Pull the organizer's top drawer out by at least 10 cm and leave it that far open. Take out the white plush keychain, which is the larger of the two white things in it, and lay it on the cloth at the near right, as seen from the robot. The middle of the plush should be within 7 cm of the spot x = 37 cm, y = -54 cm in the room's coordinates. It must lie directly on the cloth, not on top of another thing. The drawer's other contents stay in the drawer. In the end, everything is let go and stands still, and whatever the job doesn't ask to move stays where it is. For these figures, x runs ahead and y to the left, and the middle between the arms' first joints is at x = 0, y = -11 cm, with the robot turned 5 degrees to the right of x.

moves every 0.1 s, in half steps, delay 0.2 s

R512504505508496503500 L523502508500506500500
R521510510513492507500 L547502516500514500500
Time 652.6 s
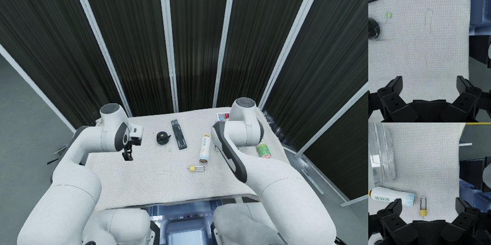C551 R554694363500600500502500400085e558612244 L428694360498600502502502400085e433611240

R535516513521488510500 L574504524500522500494
R543524512525486512500 L594506532500526498494
R547528510529484513500 L601510539498528498500
R534524503521488510500 L574510532498520498500
R534524501523486508500 L573510534496522498500
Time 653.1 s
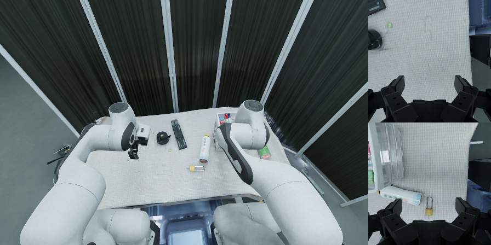C551 R558695367495599510506510401085e560613242 L437694361497600503493503400079e432611241

R536524505525486508500 L577510537496522498500
R542526508529484511500 L589510540496526496500
R532524503521488508500 L571510534498522496500
R532524503521486508500 L575512535498522496493
R534524507523486508500 L579512537498524498493
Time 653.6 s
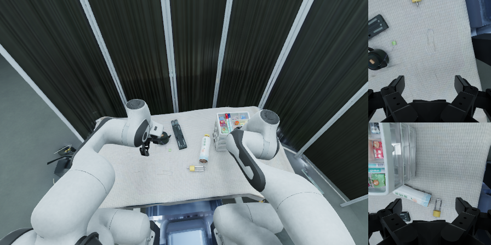C551 R564698370487596524511525404085e563616237 L451695366497600503480502402079e431608248

R539526509527484510500 L591510540496528498500
R528522504521486510500 L574510532496522498500
R524522506523486510500 L579512535496522496500
R521520510525484512500 L581512537496524496500
R525522514529484514500 L593512540496526496500
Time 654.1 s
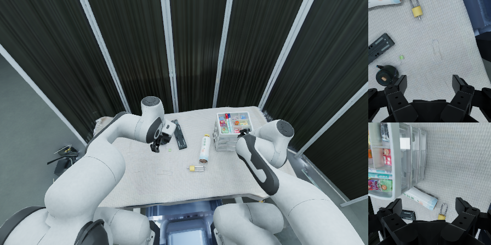C551 R572701372480592535516538409085e566618235 L465695370497600503467502406072e432605257

R515520509523486512500 L576510533496522496500
R515520509523486512500 L579512535496522496493
R515520513525484512500 L583512537496524496493
R521520516529484514500 L593512540498528498495
R513518511523486512500 L576512533498522498500
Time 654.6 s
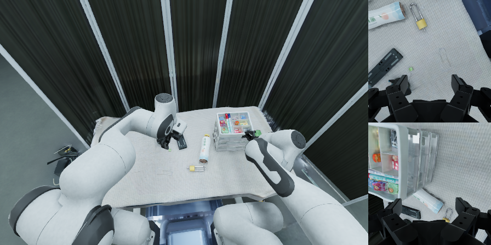C551 R579704374472584547520553417085e574621234 L479696375498600502454501411065e434604266

R515518513523486514500 L579514535498522498500
R517516515525486512500 L581514537498524498500
R525516518529484514500 L589512542498528500500
R517510515523488512500 L569512536498522500500
R521508518525488512500 L575512538498524500493
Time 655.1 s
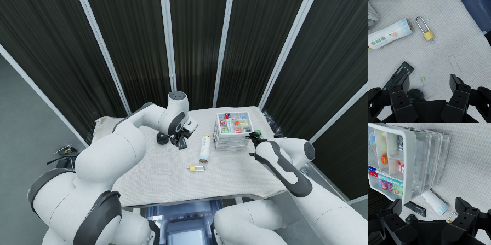C551 R584707376463575554521564426085e582624234 L492697379499600502444501417064e437603275

R524508520527486512500 L579514541498526502493
R530510523529484514500 L589512544498530502495
R522506520523488512500 L571512536498522502500
R522506522525488512500 L575514535498524502500
R520506522527486512500 L577514537496526502500
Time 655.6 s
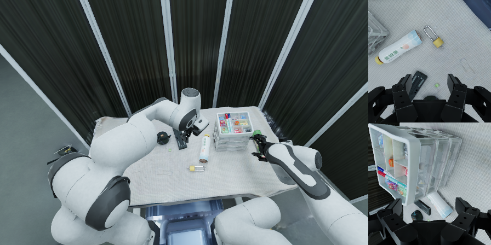C551 R590711378453563562521576438085e594631234 L508697384500600503432502427057e441605286

R524510524531484515500 L587512540496528502500
R516506519525486512500 L570510532496522502500
R508506521527486514500 L572512532496522504493
R502506520527484514500 L576512533496526504493
R502510520531482517500 L587510536496528504500
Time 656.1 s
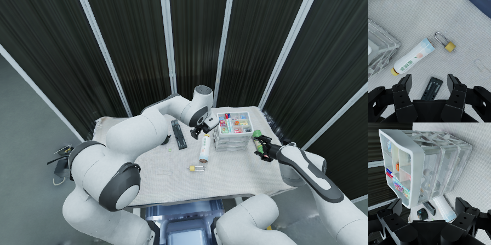C551 R595713381447553566520584449085e604639234 L520698388501600503424502435056e445607296

R499506516525484514500 L570510530496522504500
R497506516527484514500 L574512532496524504493
R491508515529482514500 L577512535496526504493
R489514517531480517500 L587512538496530504495
R489510513525484514500 L570510532496522502500
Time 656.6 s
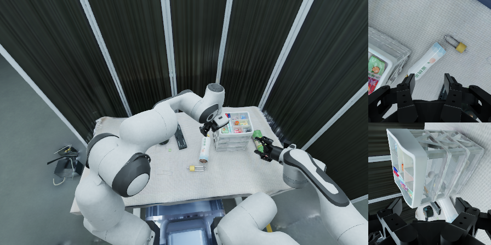C551 R597717384439539569518591464085e613652234 L534699393501600503415502447043e451612306

R485512517529484514500 L576518533496526502483
R481514516531482515500 L577524535496532504483
R479516516533480515500 L581526537496534504487
R474522520537480517500 L587532536496538504484
R472524522539480517500 L583538535496540502487
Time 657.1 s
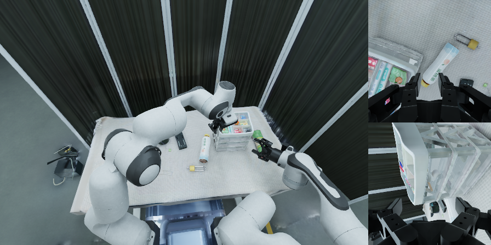C551 R595721386431524569512597478085e620665235 L547700397501600502408502462026e458619316

R472522522537480515500 L574538532496538502491
R470516526533484513500e531588533 L558536529496532502487
R470510526527486510500e527564534 L544530526496528502487
R468506523521488508500 L534524521498524502487
R472502520517490508500 L529518518498520502494
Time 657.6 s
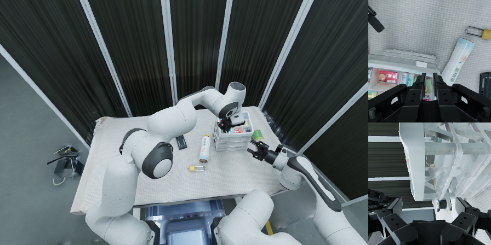C551 R591726389424507565506600496085e625680238 L559706401501600501402501481006e466629324

R477500516515492507500 L523514514498516504500
R479498514513494507500e516508527 L521514512498514504500
R481498512513494507500e516502529 L519514510498514502500
R481500510511494507500 L519516510498514502499
R481504508510492505500 L515516509498512502499
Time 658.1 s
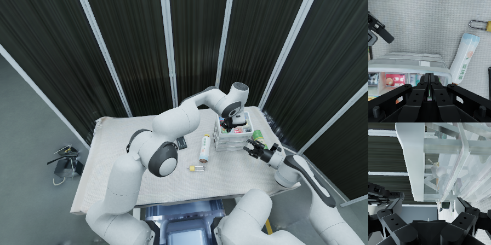C551 R587727393423502563504600502085e628685242 L562708403501600501401501489001e469633326

R486502505508494505500 L511512507500510504499
R490500501508494505500e509494517 L507510507500508504499
R494498499506496504500e505494512 L506506504500506502499
R496498498506496503500 L504506504
R494500497504496502500 L504506504
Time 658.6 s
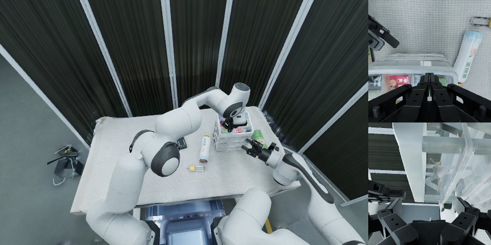C551 R585727394422499562502600505085e629685245 L564709404501600501400501494001e471636328

R494500496504496502500 L504506502
R494500497 L504504502
R496502498 L502504500
hold
hold
